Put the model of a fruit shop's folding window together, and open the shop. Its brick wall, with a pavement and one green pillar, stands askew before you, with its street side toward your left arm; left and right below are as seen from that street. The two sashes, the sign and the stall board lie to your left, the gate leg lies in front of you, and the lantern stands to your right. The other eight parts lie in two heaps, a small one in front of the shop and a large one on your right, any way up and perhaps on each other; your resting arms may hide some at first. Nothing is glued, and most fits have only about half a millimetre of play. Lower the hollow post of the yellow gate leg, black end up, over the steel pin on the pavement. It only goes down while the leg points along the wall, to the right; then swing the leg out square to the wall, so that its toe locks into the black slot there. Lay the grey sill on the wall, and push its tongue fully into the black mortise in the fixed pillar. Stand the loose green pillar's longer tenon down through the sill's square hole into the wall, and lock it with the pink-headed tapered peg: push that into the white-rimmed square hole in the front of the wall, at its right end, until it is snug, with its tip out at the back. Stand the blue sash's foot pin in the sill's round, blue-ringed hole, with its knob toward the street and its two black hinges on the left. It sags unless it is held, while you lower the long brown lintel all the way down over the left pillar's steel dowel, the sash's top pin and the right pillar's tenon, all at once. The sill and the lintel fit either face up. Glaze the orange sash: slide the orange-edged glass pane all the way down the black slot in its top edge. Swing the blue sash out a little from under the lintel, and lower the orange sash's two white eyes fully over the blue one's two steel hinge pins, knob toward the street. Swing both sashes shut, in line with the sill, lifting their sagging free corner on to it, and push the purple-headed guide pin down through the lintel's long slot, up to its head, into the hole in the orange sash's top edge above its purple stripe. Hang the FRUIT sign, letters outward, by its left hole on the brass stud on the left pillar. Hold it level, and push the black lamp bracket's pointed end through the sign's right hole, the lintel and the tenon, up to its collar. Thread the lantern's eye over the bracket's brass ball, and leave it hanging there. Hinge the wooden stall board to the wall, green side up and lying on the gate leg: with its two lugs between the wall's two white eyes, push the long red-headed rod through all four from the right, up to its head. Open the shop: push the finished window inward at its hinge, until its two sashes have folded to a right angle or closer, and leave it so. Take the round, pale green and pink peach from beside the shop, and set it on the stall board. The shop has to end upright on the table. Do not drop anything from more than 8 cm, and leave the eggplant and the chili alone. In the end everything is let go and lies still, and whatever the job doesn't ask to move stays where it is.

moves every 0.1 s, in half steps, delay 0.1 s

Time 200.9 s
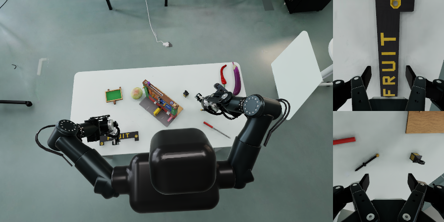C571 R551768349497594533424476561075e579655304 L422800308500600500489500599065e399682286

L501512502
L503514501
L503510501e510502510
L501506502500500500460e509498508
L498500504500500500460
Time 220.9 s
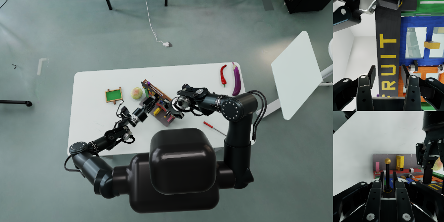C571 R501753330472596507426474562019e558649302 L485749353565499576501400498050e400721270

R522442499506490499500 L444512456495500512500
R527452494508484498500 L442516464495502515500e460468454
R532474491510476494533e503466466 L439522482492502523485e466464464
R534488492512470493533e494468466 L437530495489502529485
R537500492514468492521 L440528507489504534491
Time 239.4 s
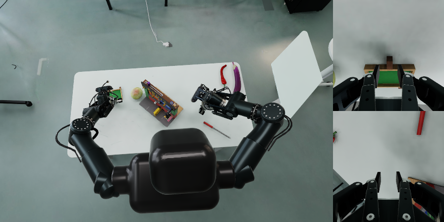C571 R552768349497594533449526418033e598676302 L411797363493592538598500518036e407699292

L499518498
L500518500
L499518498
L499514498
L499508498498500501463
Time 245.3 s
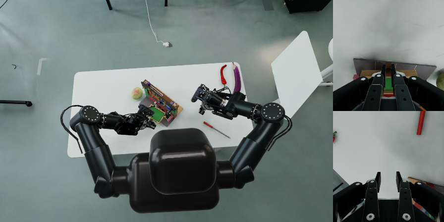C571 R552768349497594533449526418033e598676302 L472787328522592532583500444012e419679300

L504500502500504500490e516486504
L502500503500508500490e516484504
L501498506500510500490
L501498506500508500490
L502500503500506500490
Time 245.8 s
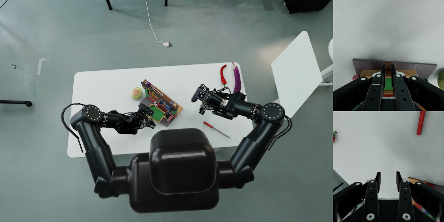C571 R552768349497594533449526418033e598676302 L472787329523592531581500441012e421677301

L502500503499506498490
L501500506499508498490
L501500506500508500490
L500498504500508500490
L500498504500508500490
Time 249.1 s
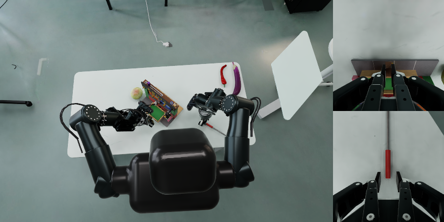C571 R560794329519597487447499415033e568680314 L471787331526592529575500434012e421676300

hold
hold
R500512500
R501522497
R502524496499502498500
R503520498
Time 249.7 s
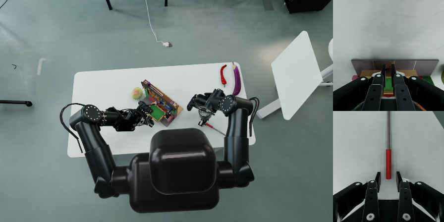C571 R560797329519597487447500415033e567682314 L471787331526592529575500434012e421676300

R503518498e485508502
R503510498e485502502
R502508499
R500512500
R501516497
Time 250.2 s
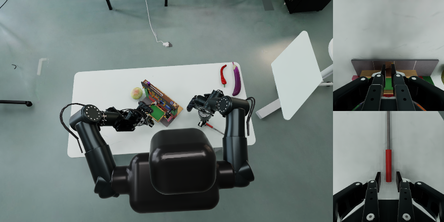C571 R560800329520597487446500416033e565684315 L471787331526592529575500434012e421676300

R502512499
R503506501502500499468
R502502499502500499468
R501500497500500500480
R499500498498500501490
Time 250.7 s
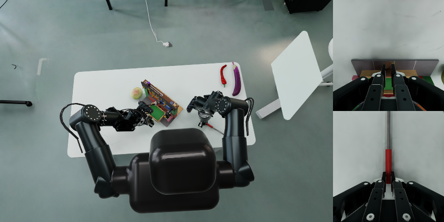C571 R561802329520597488446501416011e564686315 L471787331526592529575500434012e421676300

R500500500498500501490
R501500502502500499490
hold
hold
hold
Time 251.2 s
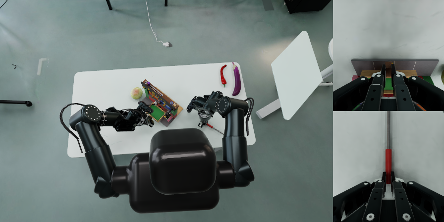C571 R560802329520597488446501416011e564685315 L471787331526592529575500434012e421676300

hold
hold
R501474502
R501450502500504500490
R499446503500514500490
R498454504497520499490
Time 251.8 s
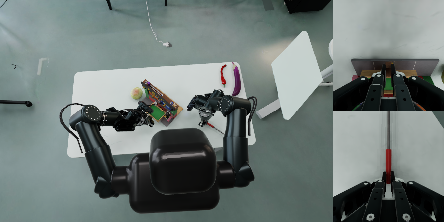C571 R560796328520597487444500417011e565681314 L471787331526592529575500434012e421676300

R497470502497526499490
R495480503499534498490e487484498
R497488499501536497490e483488498
R498490501502534496490
R498492497501536497490
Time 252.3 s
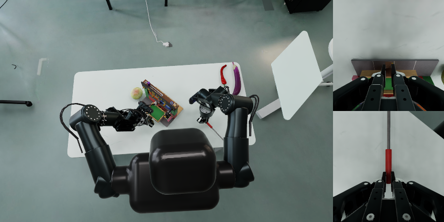C571 R559790328516597481425499434011e565676314 L471787331526592529575500434012e421676300

R498494497501536497490
R498494497500536496490
R497494495500536496490
R496496493501536497490
R496496493501536497490
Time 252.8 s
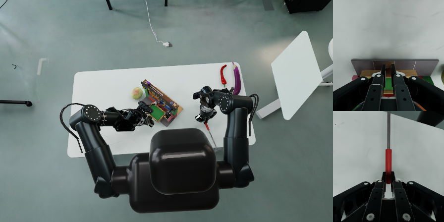C571 R557788326509597476406501467011e564675314 L471787331526592529575500434012e421676300

R497496490498536497490
R495496491498536497490
R496498493500536496490
R497498490500536496490
R496498489497536495490
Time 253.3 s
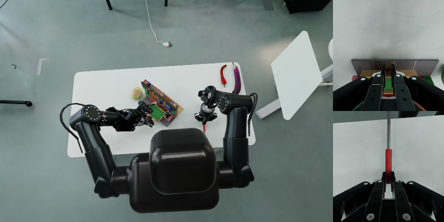C571 R555787324502596473400503502011e563673313 L471787331526592529575500434012e421676300

R496498489497536495490e513498499
R495498491498534497490e518496499
R492498486497536499490
R495498487496536498490
R496498489495538496490
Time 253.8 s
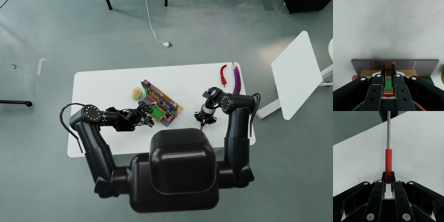C571 R553787322496596472405505532011e565672313 L471787331526592529575500434012e421676300

R494498490495538496490
R495498487496536498490
R499500491497520499490e488494500
R504500495e484498500
hold
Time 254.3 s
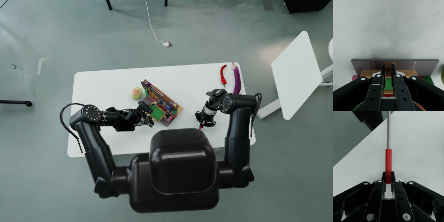C571 R551786319489595470419508558011e565671313 L471787331526592529575500434012e421676300

hold
hold
R494500494499516498490
R491498492496532498490
R494498485494536497490
R495500487494536497490
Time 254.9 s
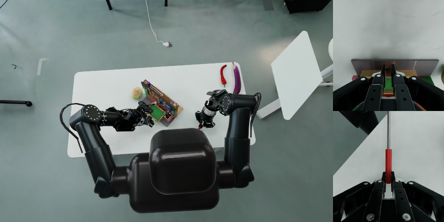C571 R549786318485595471429510569011e565670312 L471787331526592529575500434012e421676300

R494500485492536498490e499496498
R492498486492536498490e499496498
R494500485494536497490
R494500485492536498490
R492498486490536499490
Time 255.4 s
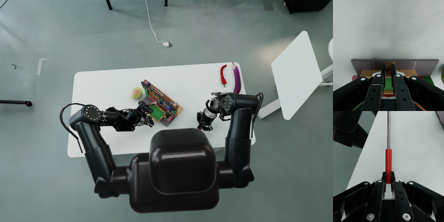C571 R547786316478593472453516587011e566669312 L471787331526592529575500434012e421676300

R491500484490536499490
R490500483490536499490
R491500484490536499490
R491500484490536499490
R491500484488536500490
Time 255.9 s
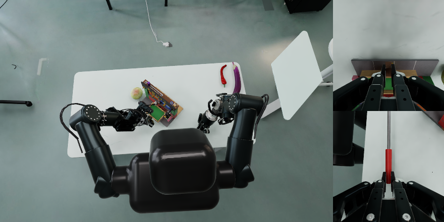C571 R545786313469591473488524596011e571669312 L471787331526592529575500434012e421676300

R490500483489536502490
R491500484488536500490
R490500483487536501490
R488500484487536501490
R490500483485536502490
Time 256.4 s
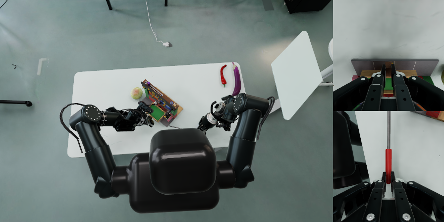C571 R542786310461589476520534592011e576670311 L471787331526592529575500434012e421676300

R489498485485534502490e541510490
R491500484485534502490e542512489
R489498485485536502490
R494500490491520501490
R494500494492516502490
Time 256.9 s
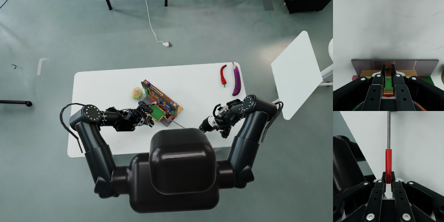C571 R539786307453586478546545577012e583672309 L471787331526592529575500434012e421676300

R492502498489522502490
R494504501491518501490e524514493
R495504507496510500490e522516494
R496504514497508502490
R498504508
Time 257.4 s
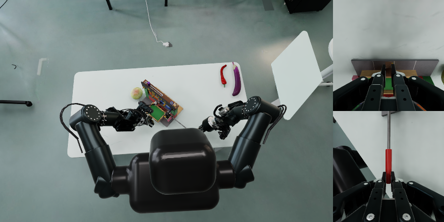C571 R538786308450584480555549567012e587674308 L471787331526592529575500434012e421676300

hold
hold
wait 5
R497500502
R493500504
R491500505
